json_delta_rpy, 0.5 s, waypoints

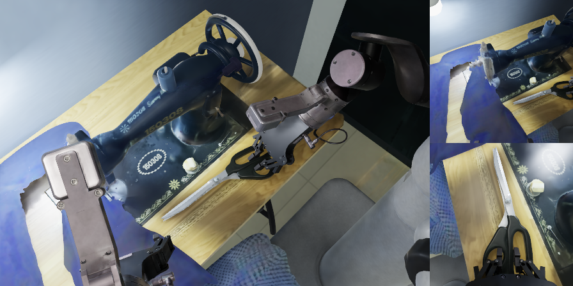R 288 136 19, 20 61 -77, 95 -30 1, 16. L 253 432 240, 50 -23 -84, -38 -92 3, 71. Camera 93 433 783, 33 -31 -89, -69 -73 0

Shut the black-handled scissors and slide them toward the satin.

{"right": {"position": {"x": -1.9, "y": 3.2, "z": 0.7}, "rotation": {"roll": 0.1, "pitch": 0.1, "yaw": 0.0}, "grip": 0.38}}
